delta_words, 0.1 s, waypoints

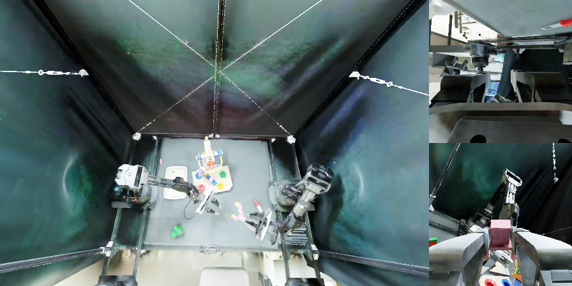R 165 935 56, -96 -19 21, 28 -51 82, 19. L 53 1074 101, 78 38 -49, 50 8 86, 25. Camera 1240, 2 90 44, 100 -2 0

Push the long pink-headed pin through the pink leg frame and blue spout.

R right 12 up 32 away 15 tipnear 1 ccw 2 close 19 L left 16 down 10 away 11 tipnear 1 ccw 5 tipleft 6 open 1
